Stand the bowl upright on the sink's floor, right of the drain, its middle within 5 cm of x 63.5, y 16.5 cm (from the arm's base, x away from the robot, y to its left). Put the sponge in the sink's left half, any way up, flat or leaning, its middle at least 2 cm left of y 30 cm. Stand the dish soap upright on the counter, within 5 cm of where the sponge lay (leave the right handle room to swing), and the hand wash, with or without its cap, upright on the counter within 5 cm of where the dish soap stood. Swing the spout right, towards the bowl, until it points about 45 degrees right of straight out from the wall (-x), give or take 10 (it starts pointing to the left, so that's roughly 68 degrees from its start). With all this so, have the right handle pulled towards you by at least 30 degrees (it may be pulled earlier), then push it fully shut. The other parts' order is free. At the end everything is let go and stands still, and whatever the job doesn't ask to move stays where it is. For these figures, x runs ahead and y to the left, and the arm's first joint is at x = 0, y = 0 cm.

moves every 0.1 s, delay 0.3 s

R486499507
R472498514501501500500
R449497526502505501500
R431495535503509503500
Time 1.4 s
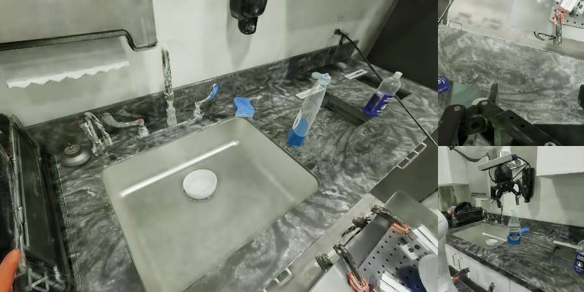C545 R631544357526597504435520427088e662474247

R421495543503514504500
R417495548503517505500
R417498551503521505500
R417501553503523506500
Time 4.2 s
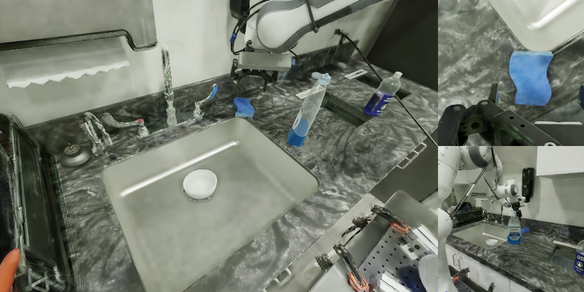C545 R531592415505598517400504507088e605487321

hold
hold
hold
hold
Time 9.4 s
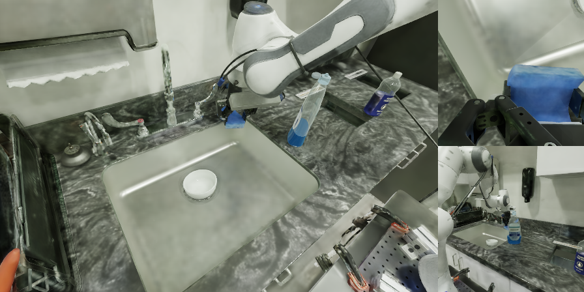C545 R517612391499599512403502474063e599490320

R468527434503461501490
R467535437503460501490
R466542440504459502490
R465549441504463502490
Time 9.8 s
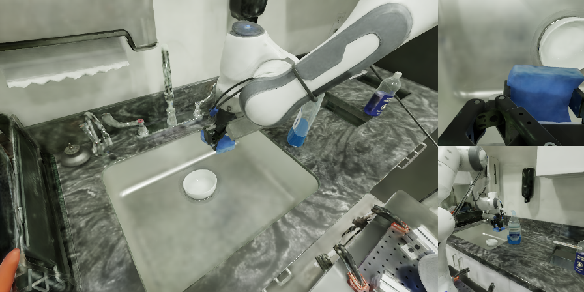C545 R507617367496599509417502445063e597488315

R464552441503466503490
R464552439503471504490
R464550438503475505490
R465544443503479505490
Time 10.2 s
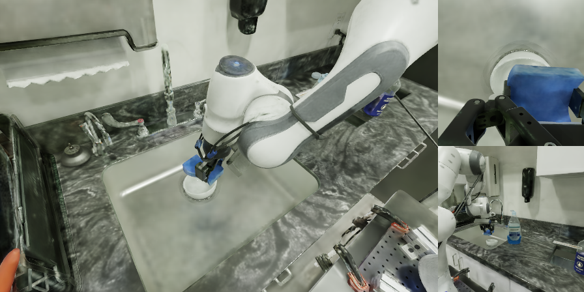C545 R499628347493599508444503417063e592492314

R467540449504482505490
R472534468504486504490
R477530483504489504490
R482530497504493504490
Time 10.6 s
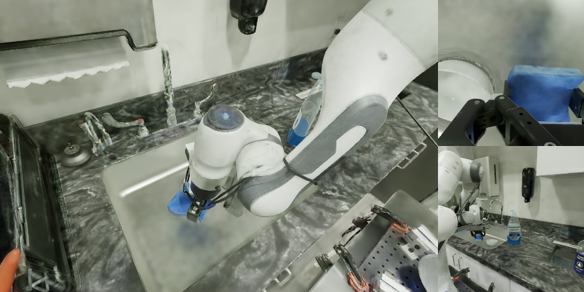C545 R491642326489599506467502406063e583499312

R485532504503496504490
R487525506503497503490
R487518505502498503490
R487511504503498503490
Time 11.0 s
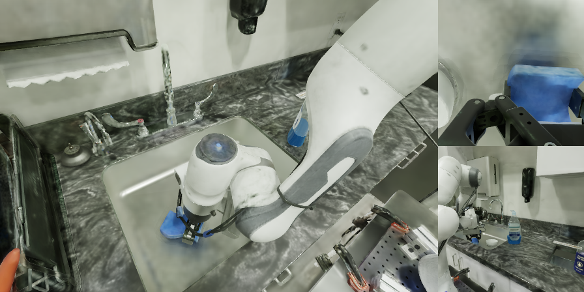C545 R488650318487599506477503403063e577505309

R487506503503498503490
R488505503503498503490
R489505502503498503490
R491505502502499503490
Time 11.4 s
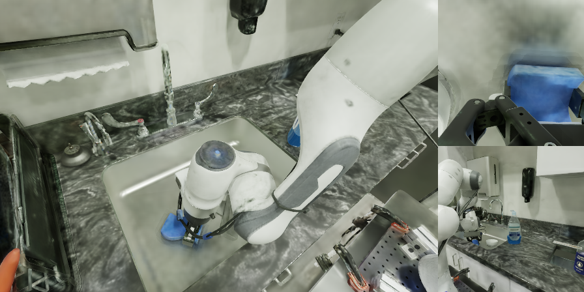C545 R488654318487599506477503403063e576508310

R495505501
R497503501
hold
hold
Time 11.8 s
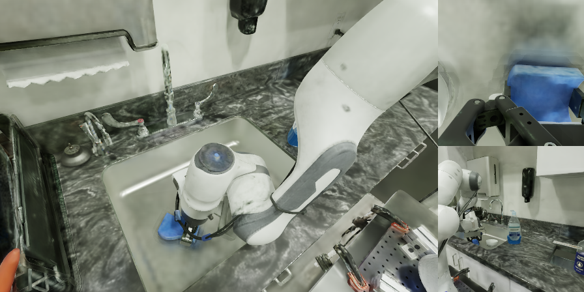C545 R485654319485598508479504402063e575509309

hold
R501498499
R502499499
R502499499
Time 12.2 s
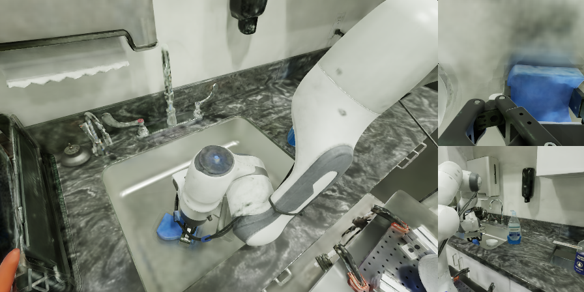C545 R485655319484598508478504402063e574510309

R502499499
R502499499
R502499499
R502499499
R502498499500500499526
R502498499500500499526
R504486498500500499526
R506473497500500499518
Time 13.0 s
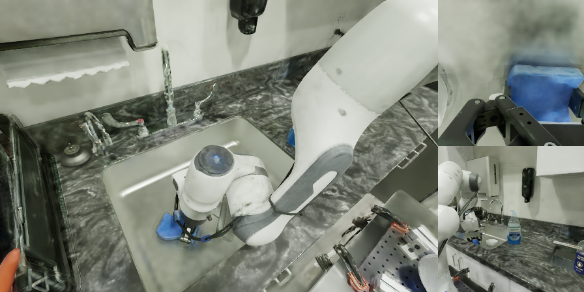C545 R485655319484598508478504403063e574510309

R508465502500500499508
R512461507
R518457524501501499460
R522455539502501499460
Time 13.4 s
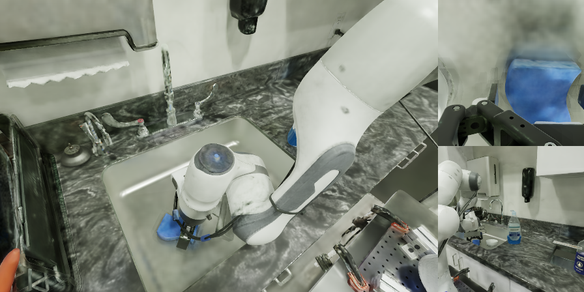C545 R484653319483598508478505402088e575508308

R524454551499500499460
R526454557496499498467
R523464550494499497476
R519474541493498497486
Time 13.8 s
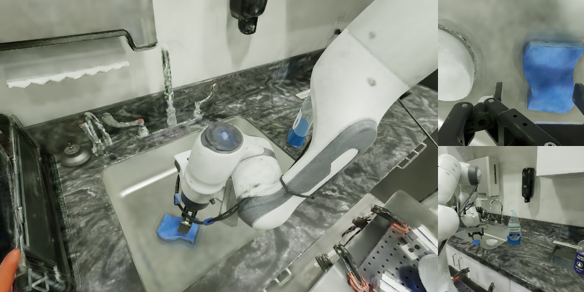C545 R485641326480597511477506403074e581501310

R514486520494498497500
R508494504495498497500
R504497495497498498500
R502498492497498498500
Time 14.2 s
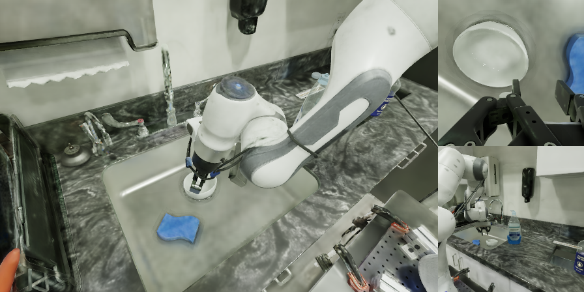C545 R490631344480598509476504403045e590496317

R503498494497498498500
R504498496497498498500
R503498498
R502497501
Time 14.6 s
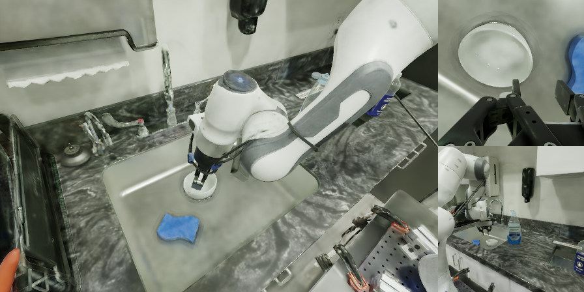C545 R490630344480598507476502403045e591495319

R502497502
R501498502
R500498501
hold
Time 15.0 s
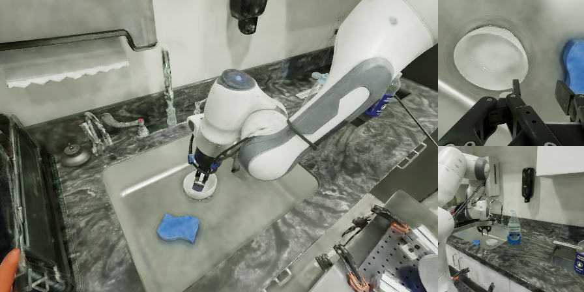C545 R491630343482598504478500402045e592495319

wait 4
R499517501503500498500
R497534502505500496500
R494551503505500496500
R489563504505500498500
R484563506504500500500
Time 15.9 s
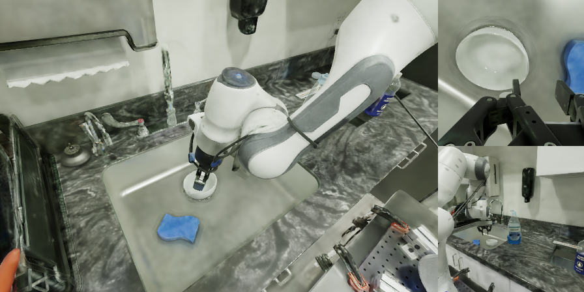C545 R492630343483598505478501402045e591496319

R481560509503500502500
R482544509503501503500
R483529508503501503500
R485517506503501503460
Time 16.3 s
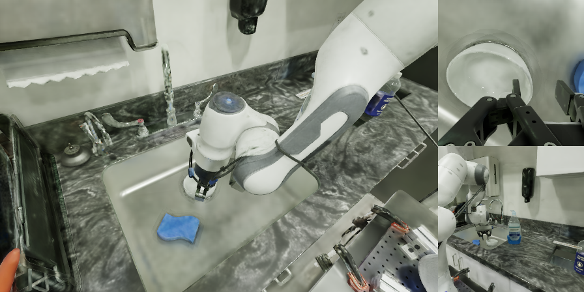C545 R493646343488599507479504402045e584503319

R487510505503500503460
R489509504503500503460
R490509503503500503469
R492501502502500502479
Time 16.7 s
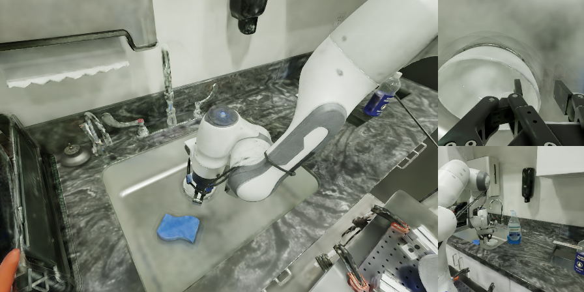C545 R491651344488599507479504402037e581509320

R495492500501500501488
R498474501500501501494
R501459501500501500495
R503462500500501500495
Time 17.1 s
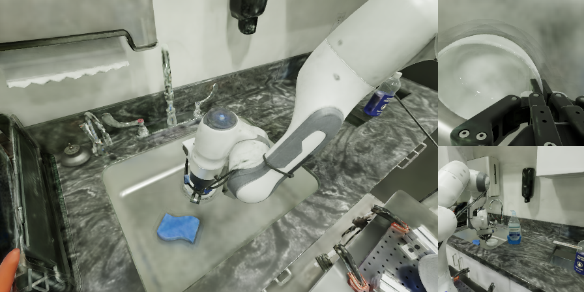C545 R489652345486599509479506402006e581510320

R507469498
R512479496
R515487495498501497495
R515490495498501497495
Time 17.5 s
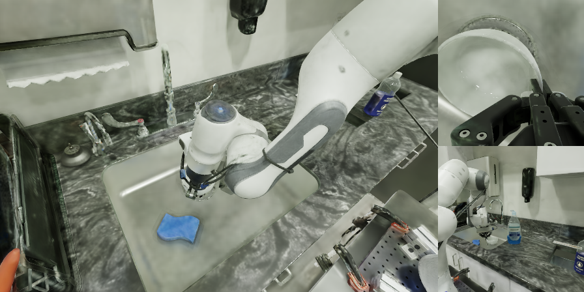C545 R485646346483598511479507402006e581508319

R512491496498501498495
R508492497
R504494498
R501497499
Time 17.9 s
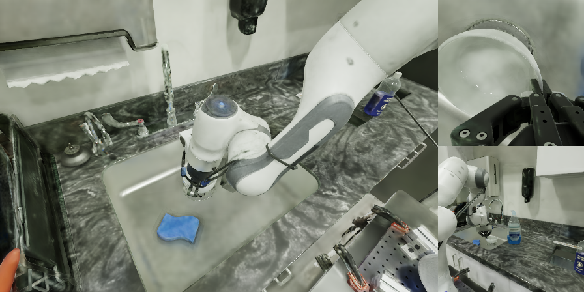C545 R488643345485598510478506403006e583505318

hold
R498502501
R498502501
R498502501
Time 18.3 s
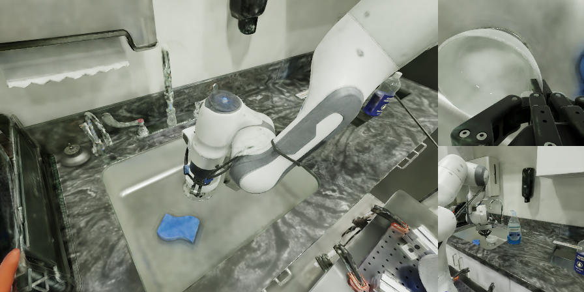C545 R489641345485598509477506403006e584503318

R498502502
R498502502
R498502501
R498502501
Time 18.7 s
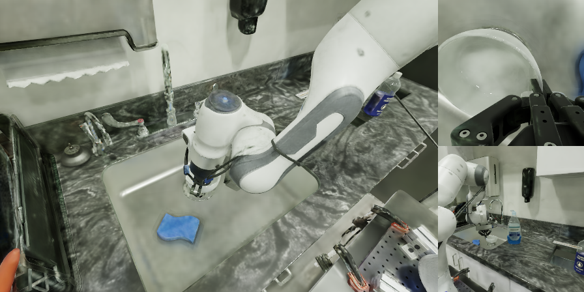C545 R489641344485598509478506403006e585503318

R498502501
R505499508502500501495
R513496516504500502495
R527495529508500505495
R540494539511500507495
R548497544511499511495
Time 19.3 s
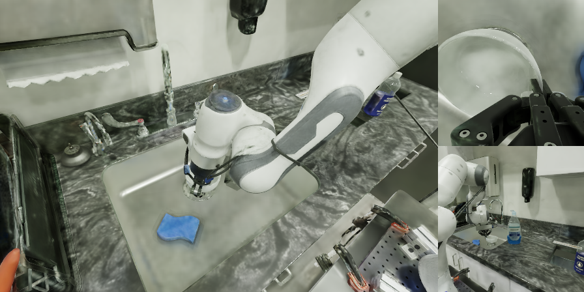C545 R490641345486598509478506403006e585502318

R551500542509500514495
R542503530507500513495
R533506519505500512495
R517510504503500508495
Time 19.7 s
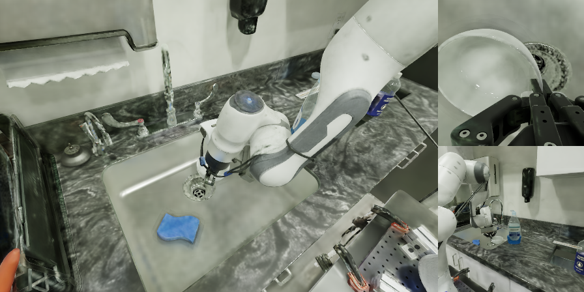C545 R499642359479596518478513403006e587501319

R504515494501499505495
R496513489500499504495
R493509490500499503495
R493504494
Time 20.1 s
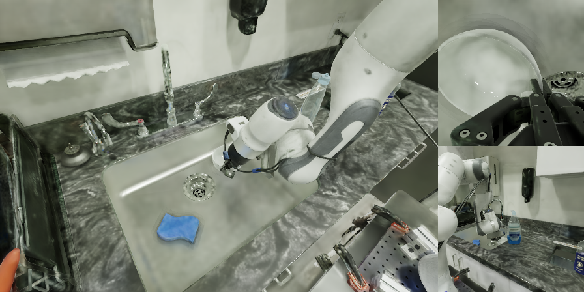C545 R511645368470593523476516404006e587501320

R495503495
R495503496
R495503496
R496504496
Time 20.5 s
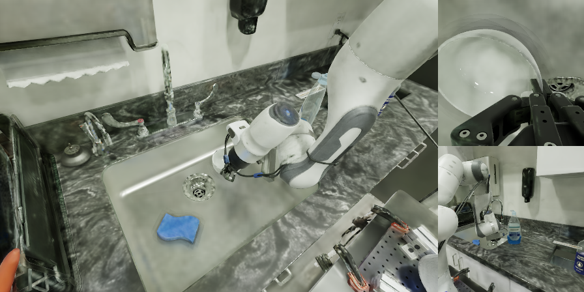C545 R511647367469592523477517404006e585502318

R497504497
R498504498
R499504499
R499503499
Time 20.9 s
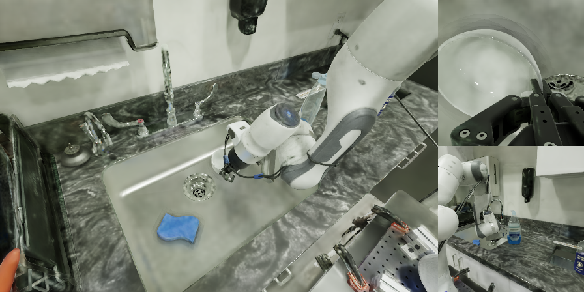C545 R510647366468592523477516404006e584503318

R500503500
R501503500
R501503499
R501503499
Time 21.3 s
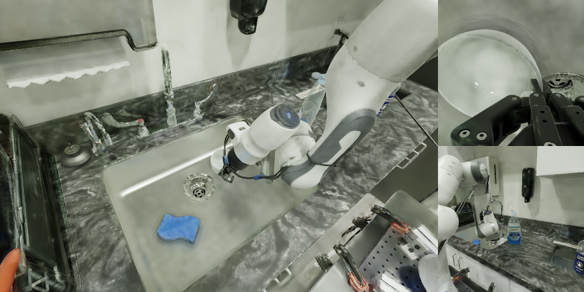C545 R509647366467591523477516404006e584503318

R501503499
R501503499
R501503499
R501503499
R501503499499500500540
R501502499499500500540
R501502499499500500537
R499496501500500501528
R502480500500500501518
R507467497500500501509
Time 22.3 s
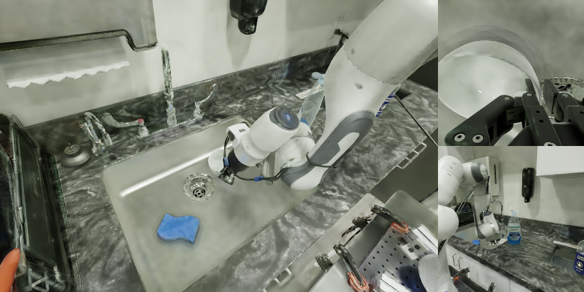C545 R510649365468592523477516404022e583504318

R509458494501503500500
R512453492501505499500
R507442488501510498520
R502433486501514496520
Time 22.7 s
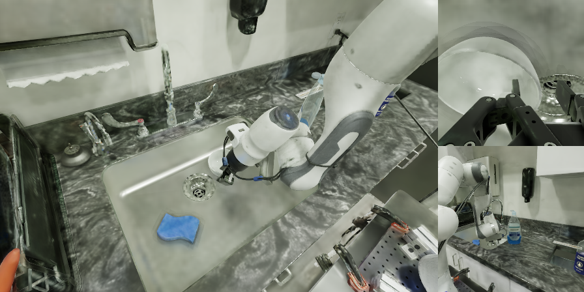C545 R509647365466591523477515404046e584503318

R495422484501520495516
R490414482501524495507
R488411481500529498500
R487411483500533500500
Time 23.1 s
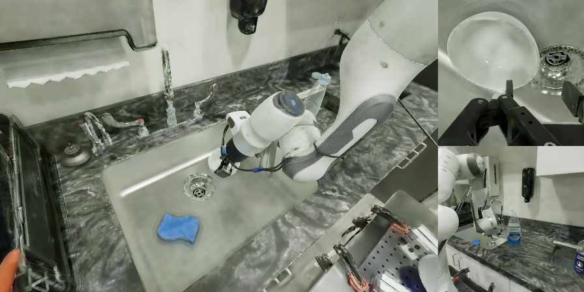C545 R505631365467590528466516407066e589493311

R486413488499537504500
R484416490499539507500
R482418490499535509500
R482420489500531509500
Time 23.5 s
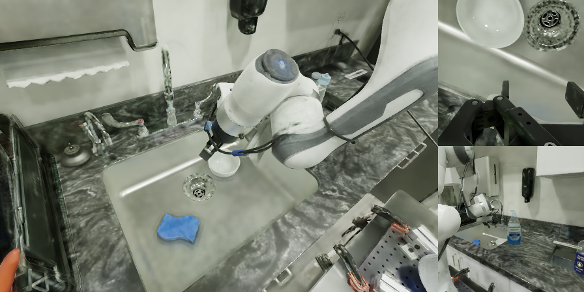C545 R496605361475589537440516422066e595482299

R482421488500525508500
R482421487500522507500
R482422487501518506500
R483424487501516506500
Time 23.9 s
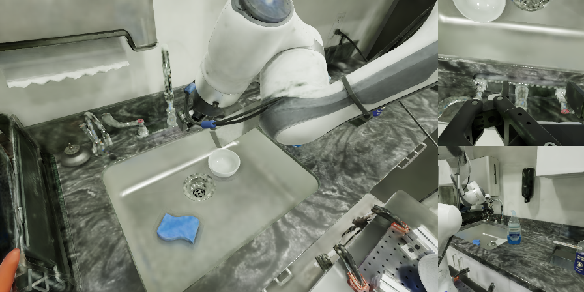C545 R487584359477587545419508442066e600477292

R486438489501513504500
R489450491500511502500
R497471494500507500500
R502487495499504498500
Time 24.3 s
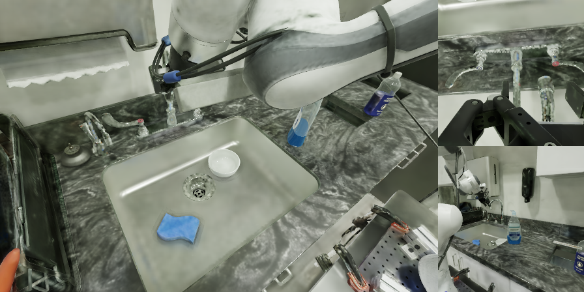C545 R478557356477583551409500459066e602475288

R506498495498503497500
R508503496498502497500
R507503495498502497500
R507503495498502497500
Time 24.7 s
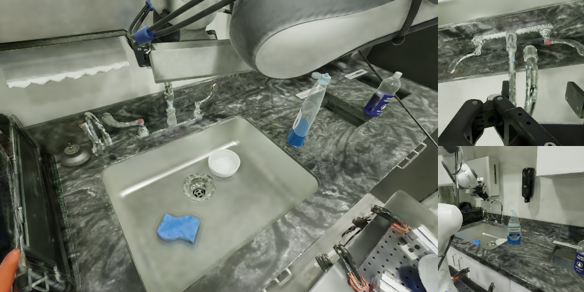C545 R475549356477581553407498463066e603475287

R506502495498501497500
R504501495
R502499497
hold
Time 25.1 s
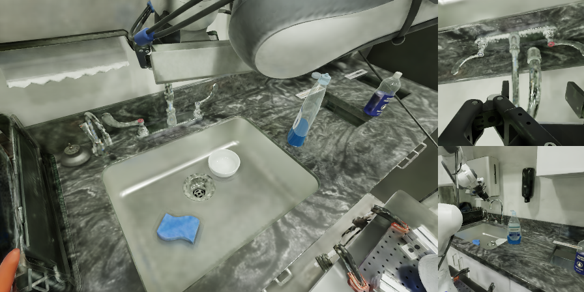C545 R476550355479582553407500464066e602475287

hold
hold
hold
hold
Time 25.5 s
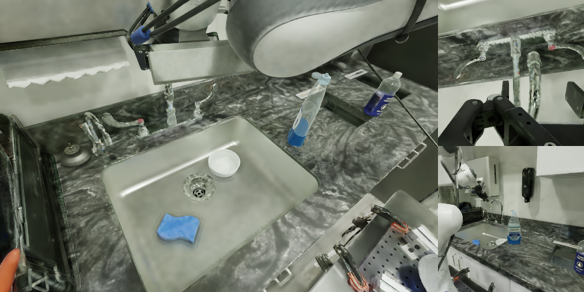C545 R477550354480583552406500465066e602475287

hold
hold
hold
R497512507
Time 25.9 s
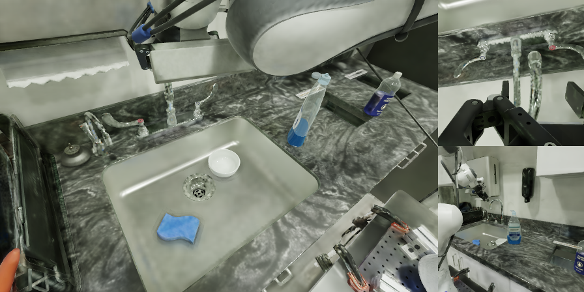C545 R477550354481583552407500464066e602475287

R495524515
R491537523
R487546528
R485544528
R485538526
R494524521500499503500
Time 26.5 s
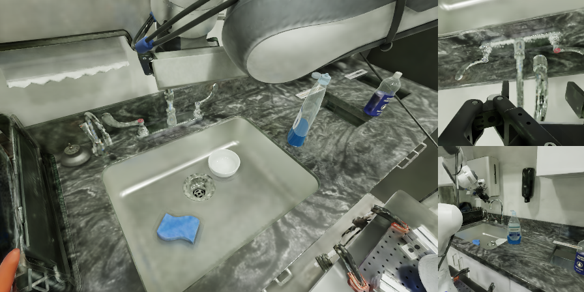C545 R477555357482583552406502465066e600476287

R502513518500498503500
R511505516500492503500
R518502514500486503500
R529503518499480502500
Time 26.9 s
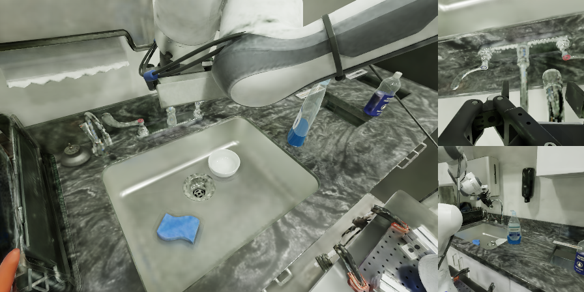C545 R476566364483583552406503466066e595479290

R539503521499477502500
R542502523499476502500
R542501522499477502500
R536501518499479501500
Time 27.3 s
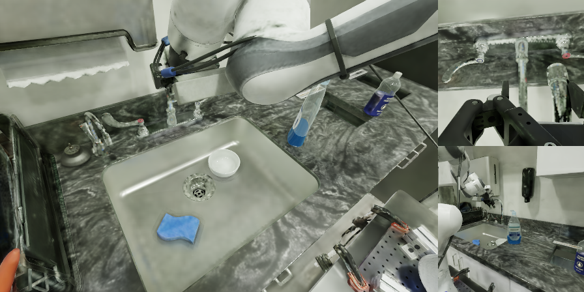C545 R478566369475583550412502453066e598478292

R531501514499480501500
R525501513500481501500
R522501512500482502500
R521501513500483501500
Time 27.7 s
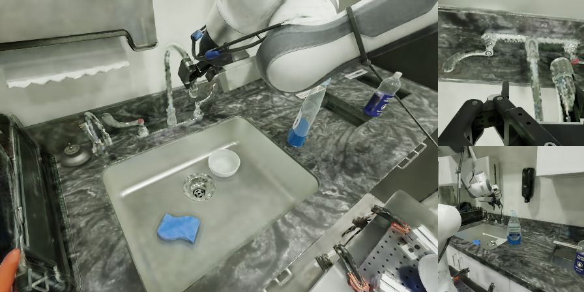C545 R487566378465583542424501435066e605475296

R520501515501484501500
R520501518501484501500
R519501520502485501500
R518501524502484500500
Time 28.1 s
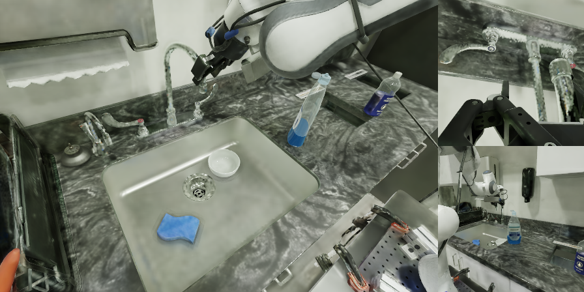C545 R491566383457584534437499422066e608474299

R516502528502483500500
R512502528501485500500
R507501529500486500500
R503501523500491500500
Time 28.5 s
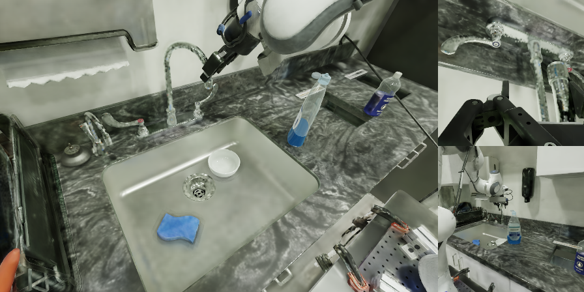C545 R495566388451583526453500412066e611475303

R501502517500495500500
R500502512
R499502509
R500501508
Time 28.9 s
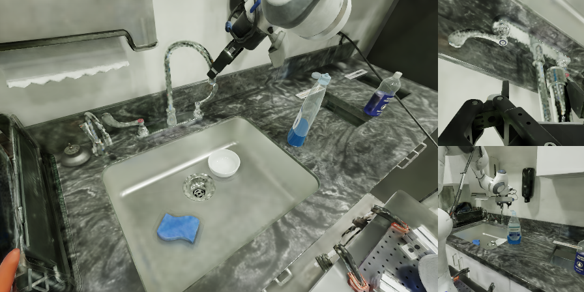C545 R497566393449583520463500407066e612475306

R500501508
R501501508
R501501507
R501500505
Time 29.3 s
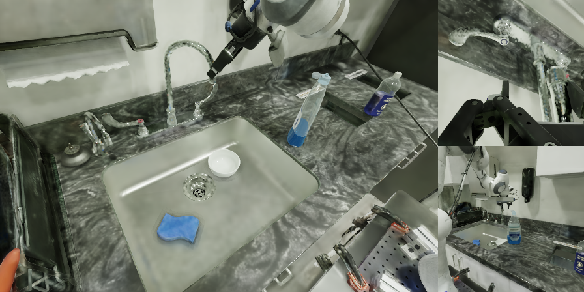C545 R497567394448584519465500406066e612476307

R500500503
hold
hold
hold
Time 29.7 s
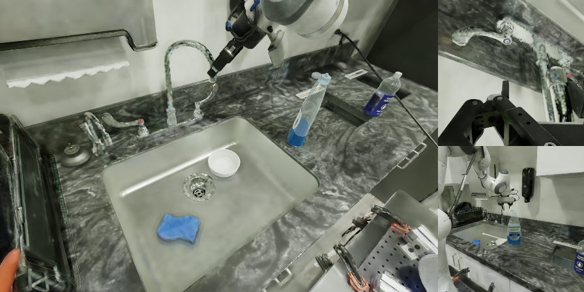C545 R497567395448583519464499407066e612476309

hold
R507487494
R514475490
R520467487
R526463483501500499500
R531478486506497494500
R533495491511494490500
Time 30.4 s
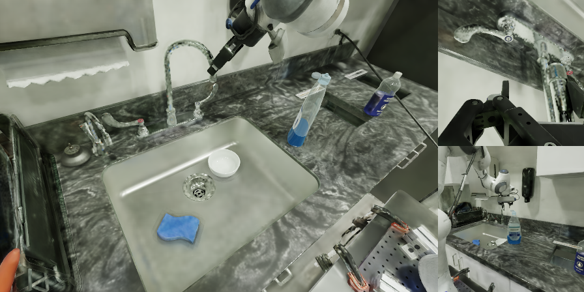C545 R497564396448583520464500407066e612476308

R534517501517489482500
R533532511521486478500
R525543522523484477500
R514549529523482478500
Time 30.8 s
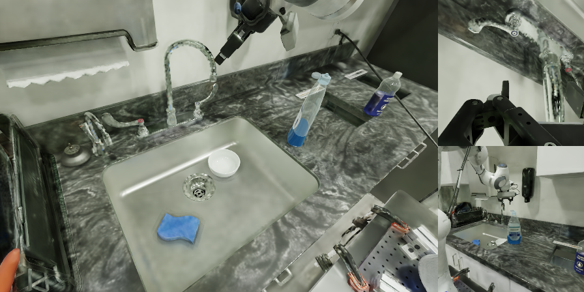C545 R502557396451584524469509405066e616473304

R493555537522483487500
R476558543521485495500
R466552542517490501500
R462544538513494503500
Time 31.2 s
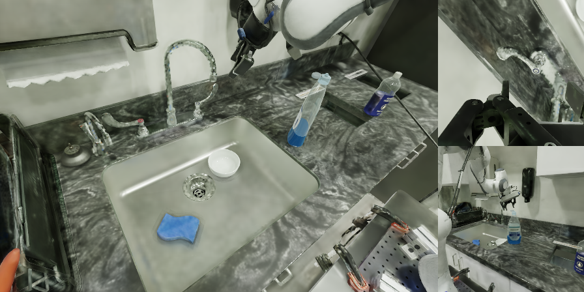C545 R511569403466587536492536407066e614475307

R469526525508497503500
R477509514505499503500
R485497505503500502500
R491492501502501502500
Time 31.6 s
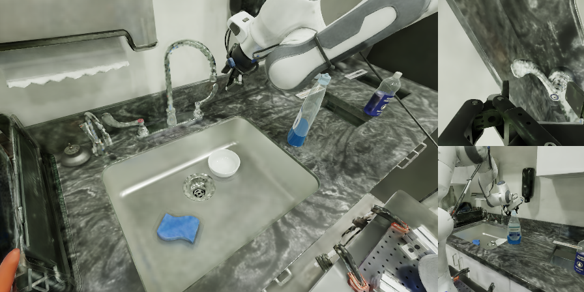C545 R505586415464581546504550414066e605484317

R494492499
R496495497
R497497496
R499498497
